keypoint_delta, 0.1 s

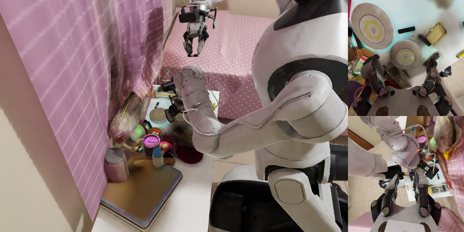R 72 599 944, -14 64 -76, -88 27 39, 39. L 22 890 898, -12 97 23, 87 0 49, 109. Camera 936, 0 71 71, 100 1 0

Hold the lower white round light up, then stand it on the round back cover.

R500500500488503505511496495 L502519501495501497503500502
